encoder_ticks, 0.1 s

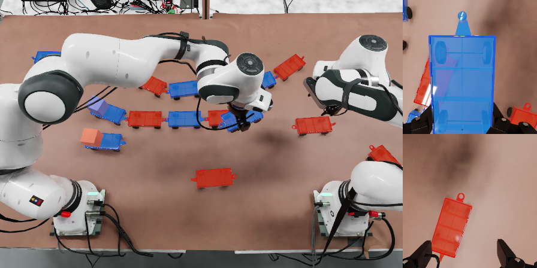R joints -14 -25 32 -160 19 136 -112, 346 -430 174, -1 0 -100, 91 41 0, 89. L joints -27 42 -51 -91 35 117 -21, 276 -105 183, -2 -3 -100, -92 -39 2, 72. Camera -93 17 1041, 34 1 -94, 0 -100 -1
1894,1762,2409,230,2259,3600,776,89,1737,2530,1467,1011,2450,3377,1814,72

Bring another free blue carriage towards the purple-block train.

1894,1762,2409,230,2259,3600,776,89,1626,2611,1524,1127,2478,3347,1776,33
